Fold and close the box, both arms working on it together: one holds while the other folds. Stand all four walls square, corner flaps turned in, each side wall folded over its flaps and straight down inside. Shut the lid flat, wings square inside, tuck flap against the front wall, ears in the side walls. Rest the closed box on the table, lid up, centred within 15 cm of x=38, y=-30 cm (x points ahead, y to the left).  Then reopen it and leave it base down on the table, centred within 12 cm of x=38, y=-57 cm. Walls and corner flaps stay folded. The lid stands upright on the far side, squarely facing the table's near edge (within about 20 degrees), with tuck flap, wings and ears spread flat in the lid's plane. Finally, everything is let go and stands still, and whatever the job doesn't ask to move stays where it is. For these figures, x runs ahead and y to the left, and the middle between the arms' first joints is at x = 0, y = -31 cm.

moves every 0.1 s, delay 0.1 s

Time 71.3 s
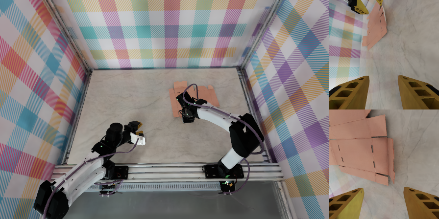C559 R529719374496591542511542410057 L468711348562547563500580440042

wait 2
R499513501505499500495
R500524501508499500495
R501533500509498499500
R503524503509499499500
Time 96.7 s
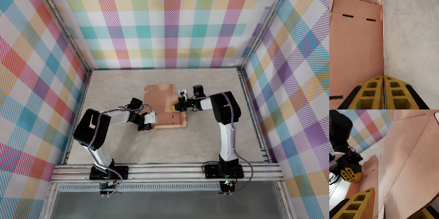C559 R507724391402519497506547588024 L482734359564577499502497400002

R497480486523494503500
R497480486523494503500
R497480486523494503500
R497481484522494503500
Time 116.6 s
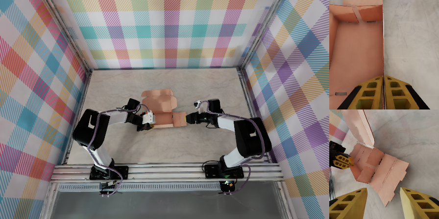C559 R532723370424557533565561546047 L481733359570571500503497400002

R510499504485526504500 L500500500500500498499
R510501502484526504500 L499500500500500497499
R509502501483525504505
R510504500482526504505 L499500500500500498499
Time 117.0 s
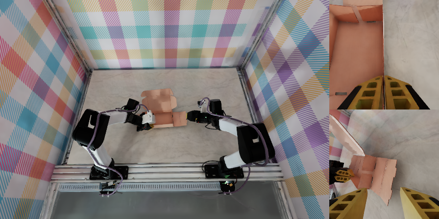C559 R534721371431559541571568521049 L481733359572569500503497400002

R506514498486519502500
R501523498491513501500
R497531498495508500500
R495533501498505500500
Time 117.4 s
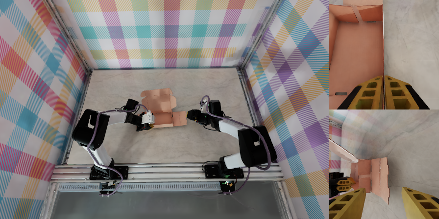C559 R535724370436563543571570504051 L481732359573569500503497400002

R492524504501504500500
R488512507503504501500
R482503508506504501505
R478501507506505501505
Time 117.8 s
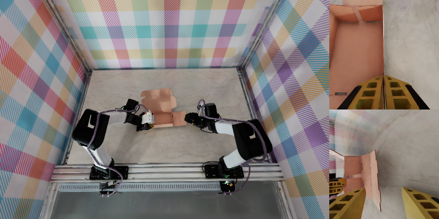C559 R532730369436565541572570500052 L481733359573568500503497400002

R477502506505506500507
R478502506505507500505
R481502507505508501508
R483501509505508501505
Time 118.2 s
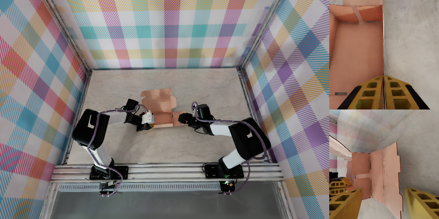C559 R523730368436564542572569502061 L481733359573568500503497400002

R484500510506509501507
R484498510507509501505
R482496511507509502508
R482495512508509502505
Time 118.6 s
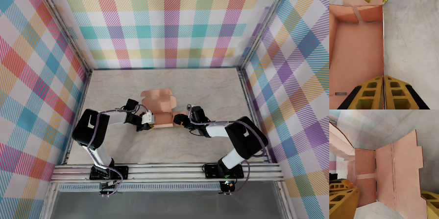C559 R517730367438564546573569501071 L481733359573568500503497400002

R485494513508509501500
R488494514508509499500
R490493515509509498500
R490493515509509498500
